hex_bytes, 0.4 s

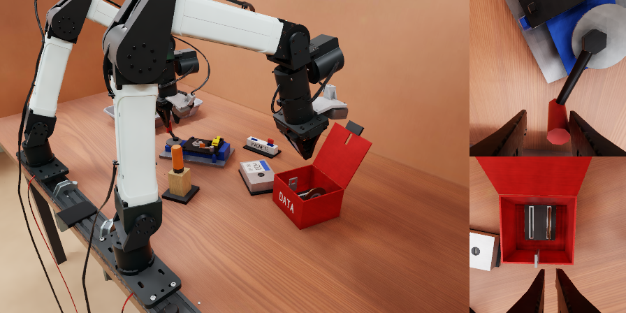R 149 348 629, 27 95 13, 43 0 -90, 11. L -199 447 1005, 3 100 0, -69 2 -73, 35. Camera 521, 0 50 87, 100 0 0

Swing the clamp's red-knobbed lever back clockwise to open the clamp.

7EF7FD8047FA7F37FEE3A84279D8357C980C9D0A16
